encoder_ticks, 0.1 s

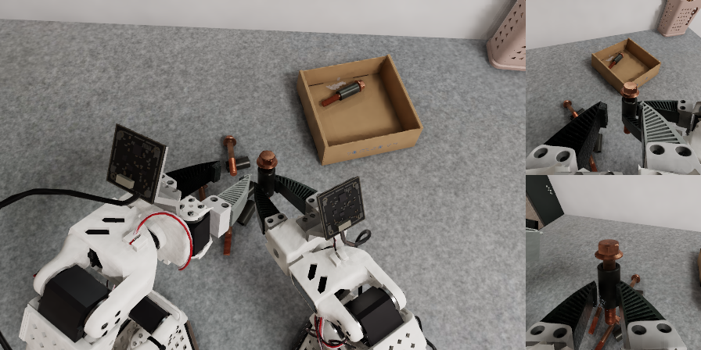R joints -36 -89 60 51 -98, 153 -26 174, 78 51 -36, 48 -86 -17, 17. L joints 27 -67 21 73 -76, 134 18 234, 74 -49 -46, -46 -87 19, 27. Camera -2 -6 557, 40 -2 -92, 1 -100 2
1635,1041,2727,2630,932,17,2360,1283,2289,2879,1189,27

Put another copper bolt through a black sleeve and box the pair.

1730,1153,2707,2578,962,0,2321,1367,2313,2857,1215,28
